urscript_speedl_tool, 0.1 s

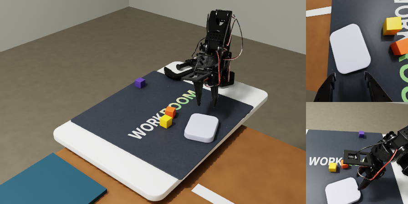R 145 546 857, -18 84 -52, -77 21 60, 40. Camera 606, 0 54 84, 100 0 0

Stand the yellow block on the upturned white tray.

speedl(in_tool([0.126, 0.075, 0.021, -0.37, -0.27, 0.11]), a=5)
rq_move(173)
